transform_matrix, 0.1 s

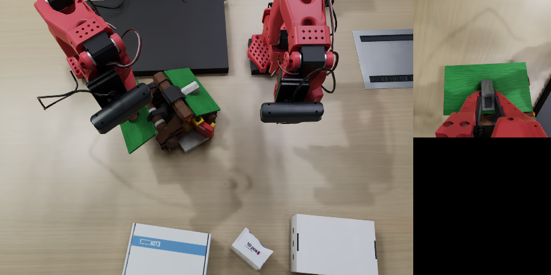R 158 -82 119, 5 2 -100, -96 -28 -5, 13. L 160 181 82, 9 0 -100, -5 100 0, 25. Camera 408 37 641, -36 1 -93, 4 100 -1
right matrix: 0.284 -0.958 0.047 0.158 -0.959 -0.283 0.020 -0.082 -0.006 -0.051 -0.999 0.119; gripper: 0.013
left matrix: -0.994 -0.052 0.093 0.160 -0.052 0.999 0.004 0.181 -0.093 0.000 -0.996 0.082; gripper: 0.025

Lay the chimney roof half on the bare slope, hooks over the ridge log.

right matrix: 0.368 -0.929 0.044 0.150 -0.930 -0.367 0.023 -0.067 -0.005 -0.050 -0.999 0.118; gripper: 0.000
